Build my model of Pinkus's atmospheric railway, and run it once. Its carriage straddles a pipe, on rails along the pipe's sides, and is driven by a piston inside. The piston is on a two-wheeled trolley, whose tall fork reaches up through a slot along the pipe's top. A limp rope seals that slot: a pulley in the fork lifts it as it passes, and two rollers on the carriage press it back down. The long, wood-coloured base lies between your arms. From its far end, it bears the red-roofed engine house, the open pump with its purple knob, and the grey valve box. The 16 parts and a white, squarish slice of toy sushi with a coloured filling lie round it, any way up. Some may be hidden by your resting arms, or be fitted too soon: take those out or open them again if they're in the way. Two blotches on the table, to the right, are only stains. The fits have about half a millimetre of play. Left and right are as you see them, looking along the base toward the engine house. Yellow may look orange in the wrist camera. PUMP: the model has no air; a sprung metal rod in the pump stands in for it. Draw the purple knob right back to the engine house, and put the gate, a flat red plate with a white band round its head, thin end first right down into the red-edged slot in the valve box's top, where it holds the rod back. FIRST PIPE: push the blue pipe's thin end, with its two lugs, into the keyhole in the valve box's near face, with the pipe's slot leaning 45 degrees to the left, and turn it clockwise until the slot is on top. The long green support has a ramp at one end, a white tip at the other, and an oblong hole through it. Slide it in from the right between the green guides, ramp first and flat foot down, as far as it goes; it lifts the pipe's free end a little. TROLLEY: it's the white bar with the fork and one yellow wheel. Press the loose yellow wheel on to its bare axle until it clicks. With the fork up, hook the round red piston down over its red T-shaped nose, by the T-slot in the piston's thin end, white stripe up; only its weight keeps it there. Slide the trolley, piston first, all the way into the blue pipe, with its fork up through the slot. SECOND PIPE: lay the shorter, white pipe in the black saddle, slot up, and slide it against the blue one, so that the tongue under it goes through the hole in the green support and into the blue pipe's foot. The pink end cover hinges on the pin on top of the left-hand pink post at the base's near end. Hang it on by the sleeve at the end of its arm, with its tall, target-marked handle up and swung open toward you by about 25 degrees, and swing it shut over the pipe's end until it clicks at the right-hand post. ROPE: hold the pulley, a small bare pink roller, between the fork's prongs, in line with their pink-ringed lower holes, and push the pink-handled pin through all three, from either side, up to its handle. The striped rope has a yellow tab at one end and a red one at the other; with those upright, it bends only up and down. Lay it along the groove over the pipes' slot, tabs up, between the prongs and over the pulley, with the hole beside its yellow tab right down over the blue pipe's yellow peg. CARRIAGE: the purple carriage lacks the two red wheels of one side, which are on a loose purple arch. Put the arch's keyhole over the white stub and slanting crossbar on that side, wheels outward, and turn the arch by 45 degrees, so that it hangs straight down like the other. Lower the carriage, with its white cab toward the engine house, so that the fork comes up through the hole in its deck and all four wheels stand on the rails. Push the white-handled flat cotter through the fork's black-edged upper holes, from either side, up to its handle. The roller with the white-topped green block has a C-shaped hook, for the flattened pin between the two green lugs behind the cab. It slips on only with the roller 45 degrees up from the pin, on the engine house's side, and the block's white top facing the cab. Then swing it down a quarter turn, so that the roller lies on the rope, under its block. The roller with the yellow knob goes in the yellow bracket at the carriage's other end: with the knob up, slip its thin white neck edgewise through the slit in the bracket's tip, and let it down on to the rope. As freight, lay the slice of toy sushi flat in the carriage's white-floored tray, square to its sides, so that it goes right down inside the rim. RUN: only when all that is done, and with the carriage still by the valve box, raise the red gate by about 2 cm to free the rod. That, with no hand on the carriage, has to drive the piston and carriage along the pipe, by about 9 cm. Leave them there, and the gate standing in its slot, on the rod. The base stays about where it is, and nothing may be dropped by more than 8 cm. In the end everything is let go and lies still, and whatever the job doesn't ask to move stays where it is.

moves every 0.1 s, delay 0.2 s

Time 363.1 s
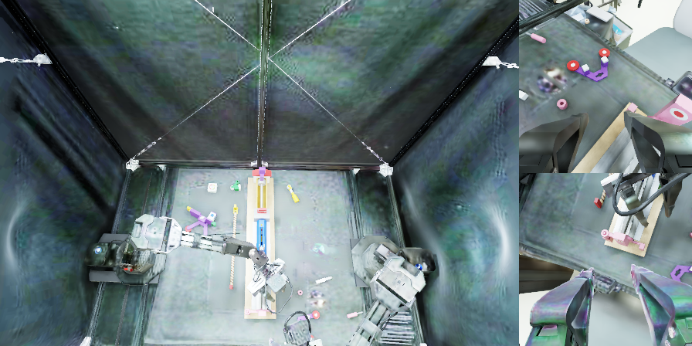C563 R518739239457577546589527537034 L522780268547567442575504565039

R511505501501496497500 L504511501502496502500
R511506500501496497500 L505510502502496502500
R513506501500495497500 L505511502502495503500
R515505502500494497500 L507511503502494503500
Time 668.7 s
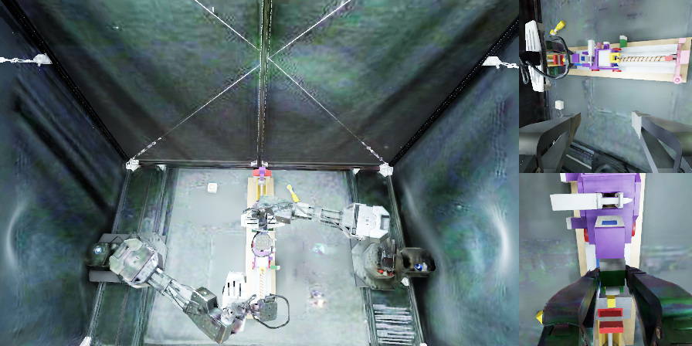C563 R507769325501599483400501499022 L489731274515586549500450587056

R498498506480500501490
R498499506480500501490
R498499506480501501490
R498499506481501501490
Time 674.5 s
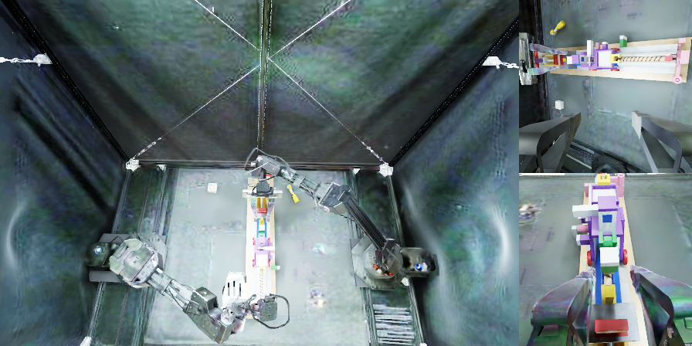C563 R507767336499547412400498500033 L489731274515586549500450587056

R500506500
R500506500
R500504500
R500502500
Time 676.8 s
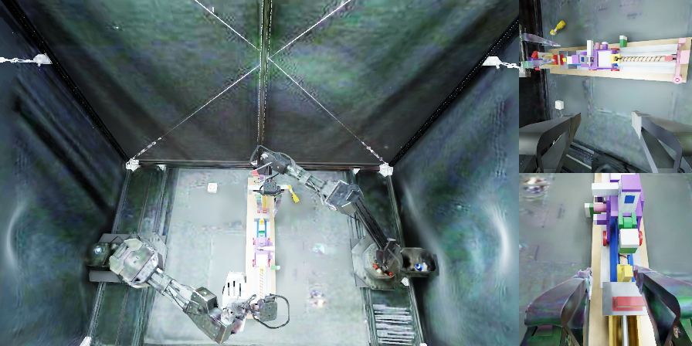C563 R514767341502562421400497495039 L489731274515586549500450587056

R513494506509498502500
R514493507510497502500
R516493509511497502500
R516494509511497502500
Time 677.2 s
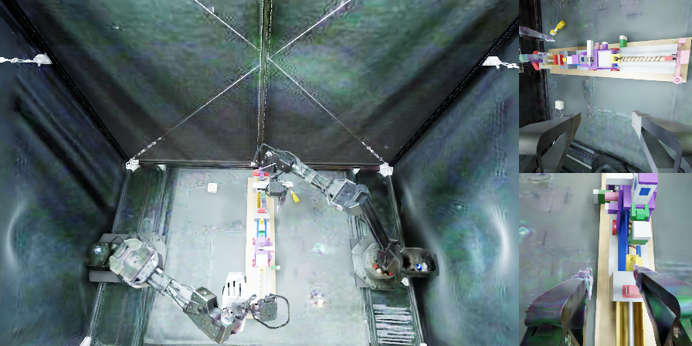C563 R518765344502570429400495492039 L489731274515586549500450587056

R511496505508498502500
R512497505508498502500
R514500506510497502500
R516500509512497502500
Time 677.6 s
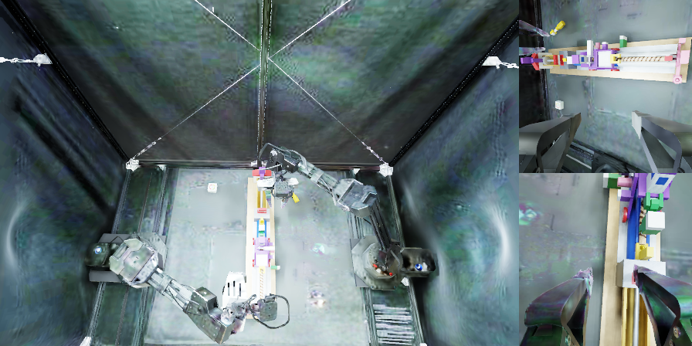C563 R522764347502577437401494489039 L489731274515586549500450587056

R515499508511497502500
R514502508512497502500
R514505507512496502500
R515507508513496502500
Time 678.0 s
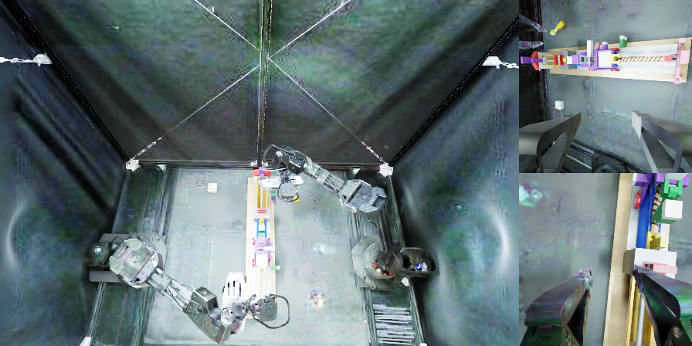C563 R526764350502585447401493485039 L489731274515586549500450587056

R514507507511497502500
R513508506511497502500
R513511506511496502500
R513512506511496501500
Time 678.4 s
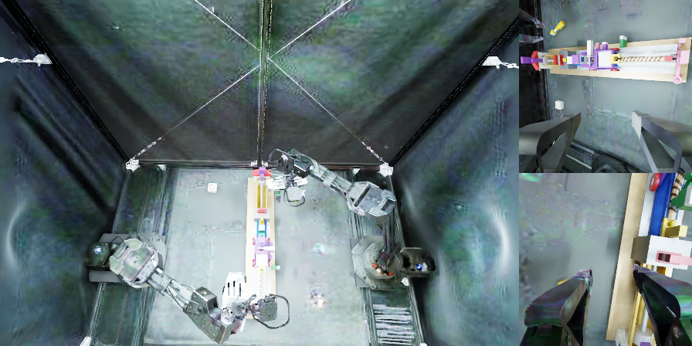C563 R530766353501591459402493481039 L489731274515586549500450587056

R513513506511496501500
R509509503508497501500
R508510501507497501500
R509512502508496501500
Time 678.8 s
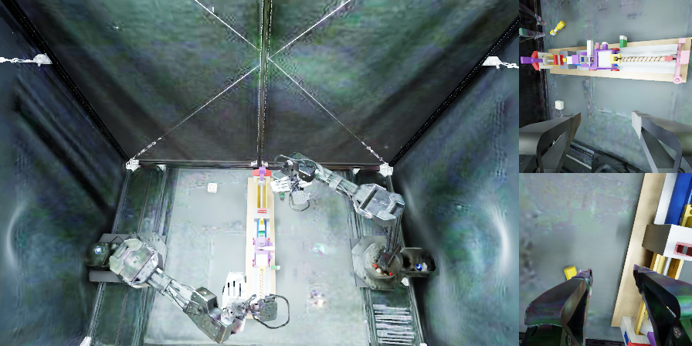C563 R534770356500596471403493477039 L489731274515586549500450587056

R510515503510495501500
R510515503510495501500
R509512501508496501500
R509513501509496501500
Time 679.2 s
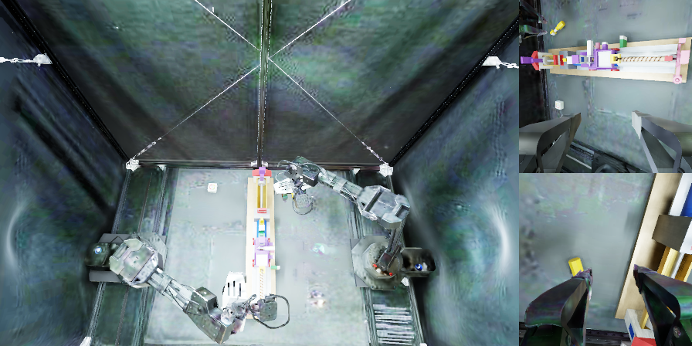C563 R536773359498598481403493475039 L489731274515586549500450587056

R510514502509496501500
R510516503510495501500
R510516502510495501500
R508513501508496500500
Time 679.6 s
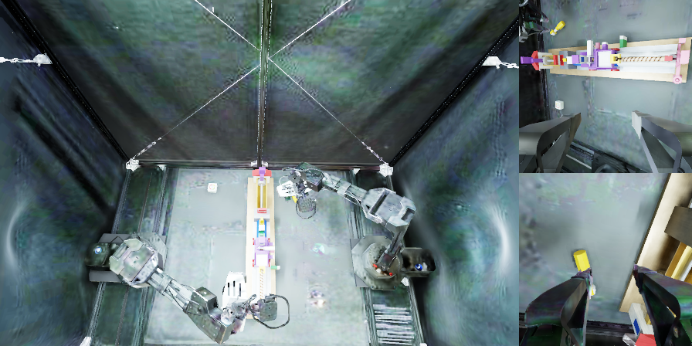C563 R539777361497600491404494472039 L489731274515586549500450587056

R508513500508496500500
R508513501508496500500
R509513501508496500500
R509513501508496500500
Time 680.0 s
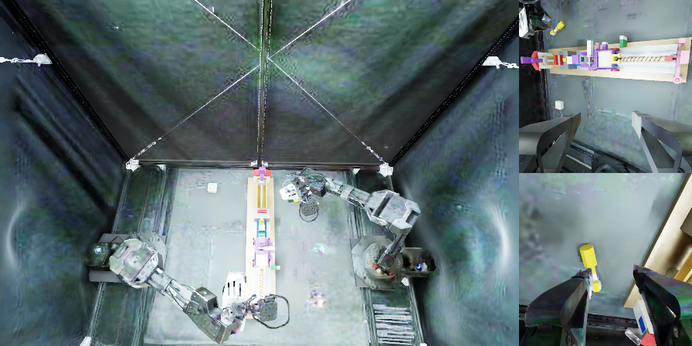C563 R541781362495600501405496468039 L489731274515586549500450587056

R508512501507496500500
R506511499506496500500
R506509498505497500500
R506509498504497499500
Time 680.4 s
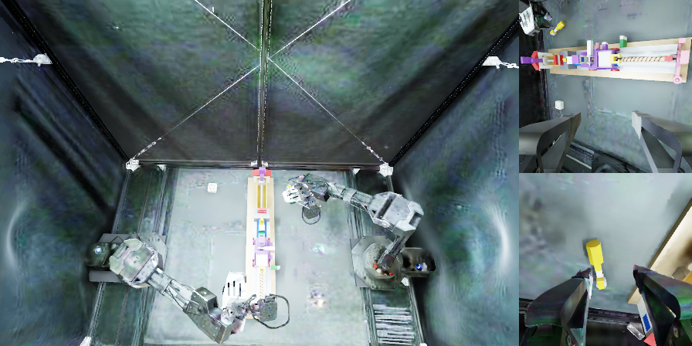C563 R543784364493599510406497466039 L489731274515586549500450587056

R506509498504497499500
R505509498504497499500
R505509498504497499500
R505508499504497500500
